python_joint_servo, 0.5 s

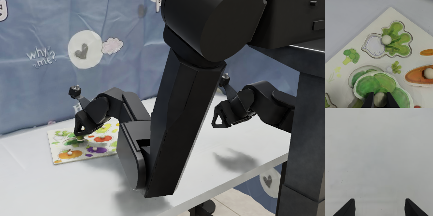R joints 16 11 40 -128 17 -38 68, 261 -112 82, 71 -1 -71, -1 -100 0, 46. L joints 22 0 -17 79 -3 43 -59, 536 206 39, 63 32 -71, 45 -89 -1, 12. Camera -411 609 510, 74 -56 -37, -60 -80 0
right.servo_j([0.286, 0.188, 0.692, -2.232, 0.305, -0.657, 1.195])
right.gripper.move(0.046)
left.servo_j([0.378, -0.008, -0.294, 1.383, -0.058, 0.744, -1.027])
left.gripper.move(0.012)

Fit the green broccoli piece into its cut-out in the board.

right.gripper.move(0.048)
left.servo_j([0.376, -0.027, -0.300, 1.364, -0.018, 0.750, -0.997])
left.gripper.move(0.005)
